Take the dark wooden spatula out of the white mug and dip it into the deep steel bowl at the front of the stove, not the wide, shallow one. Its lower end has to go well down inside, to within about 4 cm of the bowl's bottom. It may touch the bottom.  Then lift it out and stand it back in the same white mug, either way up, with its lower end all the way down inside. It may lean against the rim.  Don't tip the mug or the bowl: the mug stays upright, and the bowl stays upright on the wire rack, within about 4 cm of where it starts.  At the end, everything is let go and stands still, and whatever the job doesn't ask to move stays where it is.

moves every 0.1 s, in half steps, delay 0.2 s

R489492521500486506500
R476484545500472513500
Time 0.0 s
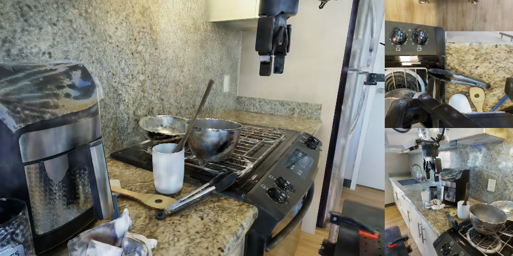C515 R539508385501600502444502417088e641428321

R462476569502458520500
R450470586501448523500
R443470595502442526500
R438472597502440526500
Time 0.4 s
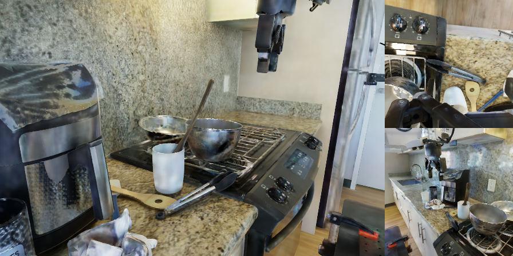C515 R537507391494600502455499411088e640428323

R434478596500440525500
R432480595500440525500
R429486596500438525500
R429488598501438528500
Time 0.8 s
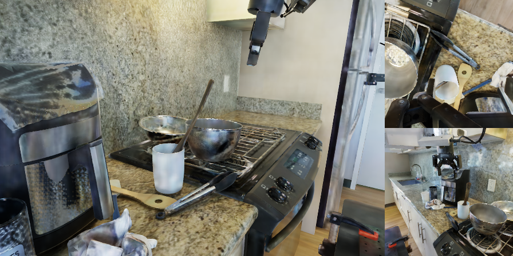C515 R531504404481598499483496401088e637426331

R430492601501440528500
R430496601504442527500
R438498589504456520500
R445498574504470512500
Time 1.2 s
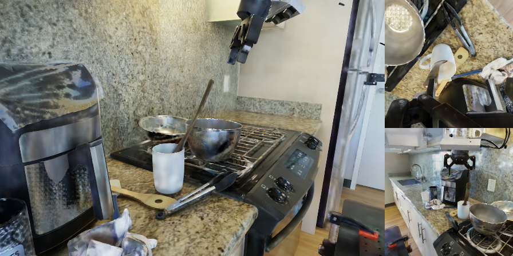C515 R523503417469595491514495401088e629424340

R459496547504482506500
R470492526503488503500
R481490513501492503500
R490486505499494504500
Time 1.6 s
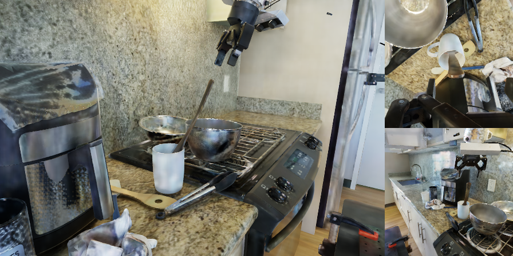C515 R517504427465593488528498404088e620424346

R492486504499496504500
R495488503
R496490501
R496496499
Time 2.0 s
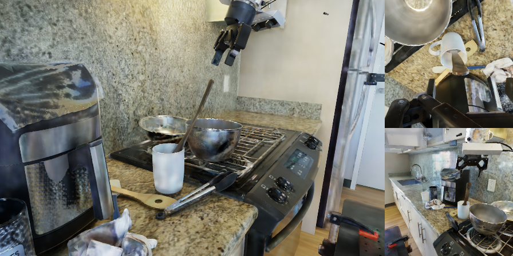C515 R516504428465593488529499404088e618424346

hold
hold
hold
hold
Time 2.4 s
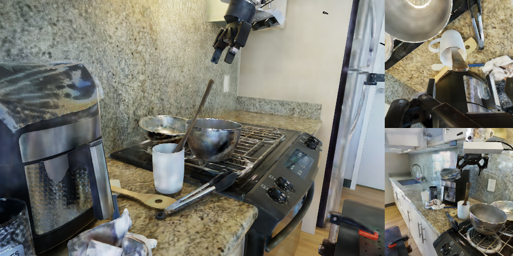C515 R515503428464592488530499405088e618424347

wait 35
R489526501
R478552501
R466580499
R455600502
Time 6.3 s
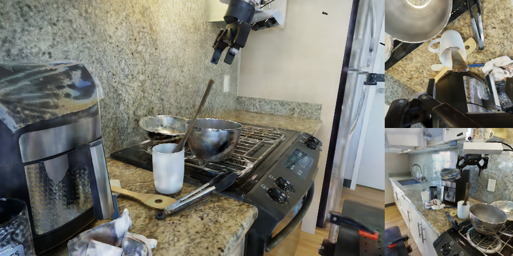C515 R515504428464592487530498405088e617424347

R455596502504498499461
R460582501504498499461
R471552505504498499463
R480528508504498501473
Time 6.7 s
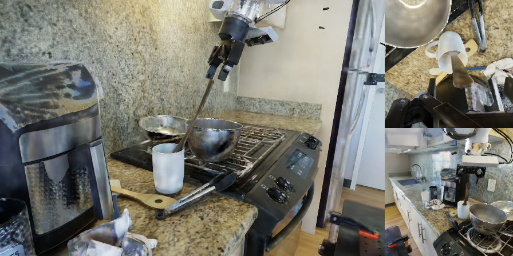C515 R511515426464592486530497405082e612424348

R487512508506498502482
R489504509506498502492
R489504509
R489504507
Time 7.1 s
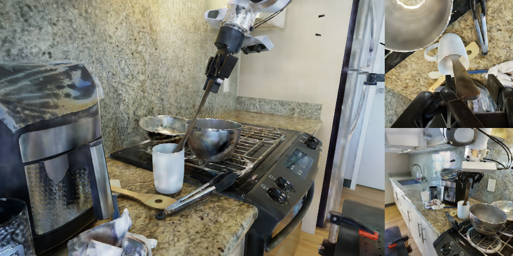C515 R509520426465593486530496405049e609425349

R492504506
R492506504
R495506503
R497506501
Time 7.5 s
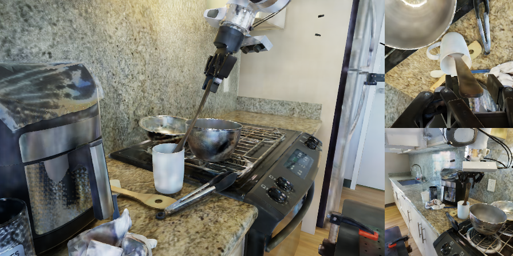C515 R509519427465593487530499405049e608425349

hold
hold
hold
hold
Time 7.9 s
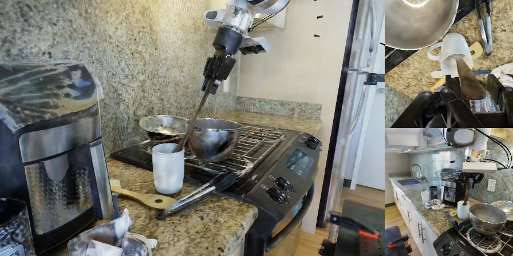C515 R508520427465593488531499405049e608425349

hold
R500498500499500502460
R502496501499500502460
R502496501500500500460
R502496501500500500462
